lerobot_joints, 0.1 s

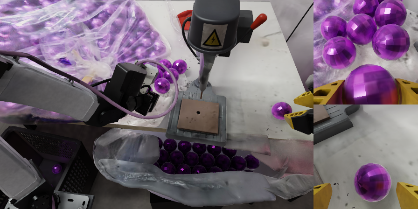R joints -25 95 45 -31 -54 -74, 307 -305 64, 43 69 -58, 82 -56 -6, 71. L joints -37 94 34 20 -20 -1, 345 121 54, 78 -16 -60, -34 -92 -20, 52. Camera -77 1 550, 60 12 -79, 12 -99 -5
{"right_j1.pos": -25.0, "right_j2.pos": 95.0, "right_j3.pos": 45.4, "right_j4.pos": -30.5, "right_j5.pos": -54.3, "right_j6.pos": -74.0, "right_grip.pos": 76, "left_j1.pos": -36.9, "left_j2.pos": 93.6, "left_j3.pos": 34.2, "left_j4.pos": 19.9, "left_j5.pos": -20.3, "left_j6.pos": -1.3, "left_grip.pos": 55}

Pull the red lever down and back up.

{"right_j1.pos": -23.5, "right_j2.pos": 85.2, "right_j3.pos": 52.9, "right_j4.pos": -48.1, "right_j5.pos": -58.6, "right_j6.pos": -74.0, "right_grip.pos": 76, "left_j1.pos": -41.3, "left_j2.pos": 80.3, "left_j3.pos": 29.9, "left_j4.pos": 17.9, "left_j5.pos": -19.5, "left_j6.pos": -3.2, "left_grip.pos": 50}
